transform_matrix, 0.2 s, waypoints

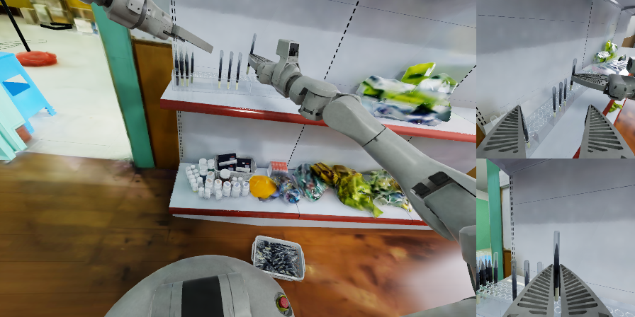R 776 -203 876, 96 27 1, 27 -96 -1, 8. L 726 -4 911, 53 -74 -41, -81 -59 0, 119. Base. Head -14 42. Camera 46 14 1047, 72 -23 -65, -19 -97 14
right matrix: -0.008 0.270 0.963 0.776 -0.009 -0.963 0.270 -0.203 1.000 -0.006 0.010 0.876; gripper: 0.008
left matrix: 0.245 -0.810 0.533 0.726 -0.332 -0.587 -0.738 -0.004 0.911 0.003 -0.413 0.911; gripper: 0.119
base: 0.000 0.000 0.000
head: -0.239 0.734

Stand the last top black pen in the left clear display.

right matrix: -0.008 0.269 0.963 0.780 -0.008 -0.963 0.269 -0.204 1.000 -0.006 0.010 0.876; gripper: 0.000
left matrix: 0.245 -0.810 0.533 0.726 -0.332 -0.587 -0.739 -0.004 0.911 0.004 -0.413 0.911
